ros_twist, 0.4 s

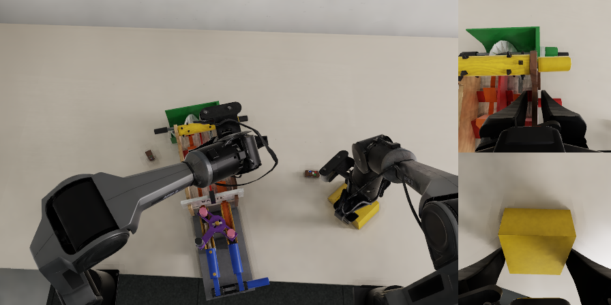R 213 -274 20, -20 -18 -96, 69 -72 -1, 85. L 312 44 110, 43 16 -89, 27 -96 -5, 19. Camera -3 12 840, 38 3 -93, 5 -100 -1

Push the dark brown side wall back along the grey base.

right_twist: {linear: {x: 0.002, y: 0.001, z: 0.000}, angular: {x: 0.00, y: -0.03, z: 0.00}}
right_gripper: {position: 0.085}
left_twist: {linear: {x: -0.003, y: 0.001, z: -0.001}, angular: {x: 0.00, y: 0.00, z: 0.00}}
left_gripper: {position: 0.020}
